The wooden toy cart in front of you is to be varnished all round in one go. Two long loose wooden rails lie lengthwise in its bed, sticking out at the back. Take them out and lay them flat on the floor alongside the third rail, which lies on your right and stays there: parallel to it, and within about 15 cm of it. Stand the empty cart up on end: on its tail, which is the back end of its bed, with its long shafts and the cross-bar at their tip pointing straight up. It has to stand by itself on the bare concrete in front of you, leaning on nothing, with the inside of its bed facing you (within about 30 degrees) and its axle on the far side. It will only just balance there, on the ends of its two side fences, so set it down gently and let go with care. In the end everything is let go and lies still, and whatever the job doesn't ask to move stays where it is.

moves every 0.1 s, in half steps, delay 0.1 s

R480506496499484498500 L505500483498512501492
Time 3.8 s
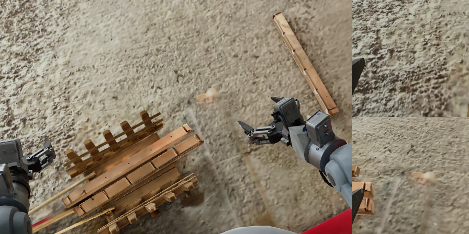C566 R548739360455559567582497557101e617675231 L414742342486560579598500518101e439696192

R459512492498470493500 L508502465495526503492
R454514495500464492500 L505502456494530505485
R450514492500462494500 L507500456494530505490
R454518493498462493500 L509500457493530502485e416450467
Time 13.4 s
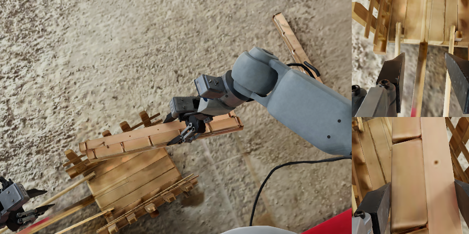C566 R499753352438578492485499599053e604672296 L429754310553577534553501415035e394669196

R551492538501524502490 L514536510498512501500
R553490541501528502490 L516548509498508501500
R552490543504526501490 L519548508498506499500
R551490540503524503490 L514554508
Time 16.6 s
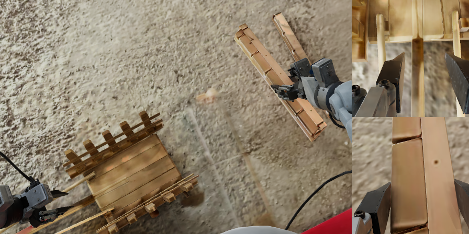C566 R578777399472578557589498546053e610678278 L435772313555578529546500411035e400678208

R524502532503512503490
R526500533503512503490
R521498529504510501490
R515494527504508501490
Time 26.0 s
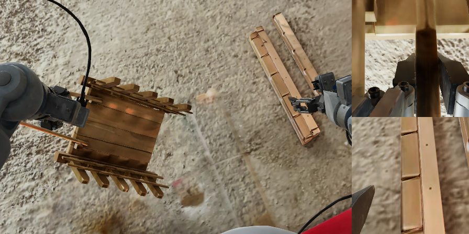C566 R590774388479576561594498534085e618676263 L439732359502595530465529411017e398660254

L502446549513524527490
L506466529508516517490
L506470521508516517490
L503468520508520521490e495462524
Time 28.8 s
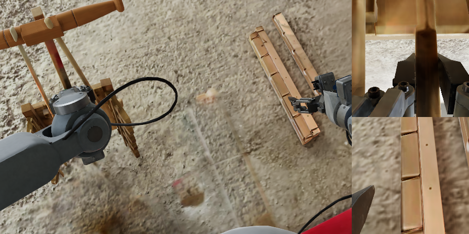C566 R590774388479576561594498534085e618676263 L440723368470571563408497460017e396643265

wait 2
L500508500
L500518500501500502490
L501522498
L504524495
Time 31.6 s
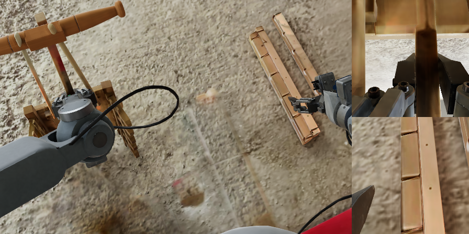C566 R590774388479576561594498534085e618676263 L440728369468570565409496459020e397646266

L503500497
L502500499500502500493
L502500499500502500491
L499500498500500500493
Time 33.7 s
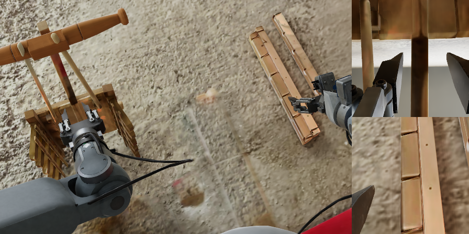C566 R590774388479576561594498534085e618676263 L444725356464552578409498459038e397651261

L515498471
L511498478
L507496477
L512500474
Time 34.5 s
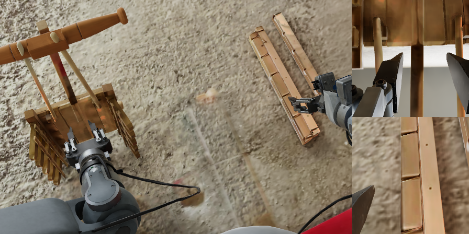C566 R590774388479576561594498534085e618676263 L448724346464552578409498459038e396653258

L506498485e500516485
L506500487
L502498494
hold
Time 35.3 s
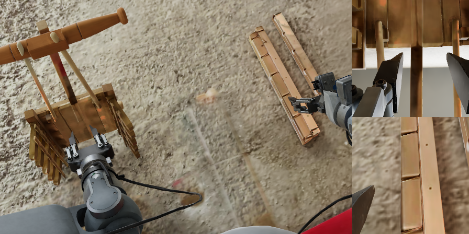C566 R590774388479576561594498534085e618676263 L449724344464552578409498459038e396654257

hold
hold
hold
hold
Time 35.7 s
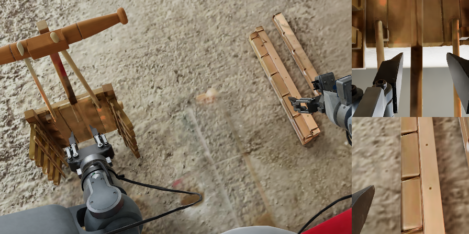C566 R590774388479576561594498534085e618676263 L449724344464552578409498459038e396654257

hold
hold
hold
hold
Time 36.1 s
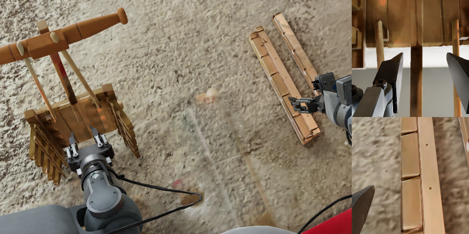C566 R590774388479576561594498534085e618676263 L449724344464552578409498459038e396654257

done
